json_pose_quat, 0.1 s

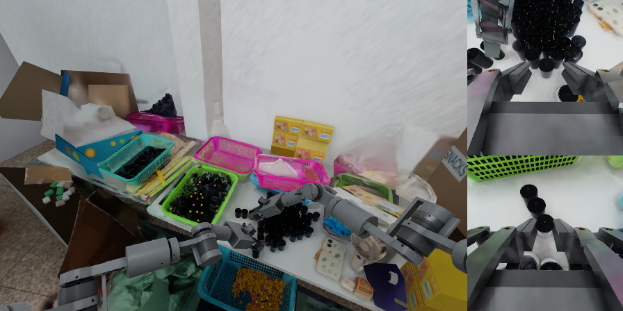R 751 -100 36, 36 48 -80, 80 -59 0, 25. L 617 -108 49, 38 -57 -73, -83 -55 0, 51. Base. Camera 101 -1 872, 79 -1 -61, -1 -100 0
{"right": {"position": [0.751, -0.100, 0.036], "rotation": [0.141, -0.846, -0.428, -0.285], "gripper": 0.025}, "left": {"position": [0.617, -0.108, 0.049], "rotation": [0.173, 0.819, -0.440, 0.325], "gripper": 0.051}, "base": [0.000, 0.000, 0.000]}

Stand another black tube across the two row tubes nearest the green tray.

{"right": {"position": [0.751, -0.100, 0.033], "rotation": [0.143, -0.845, -0.430, -0.285], "gripper": 0.019}, "left": {"position": [0.623, -0.111, 0.041], "rotation": [0.173, 0.820, -0.438, 0.326]}}
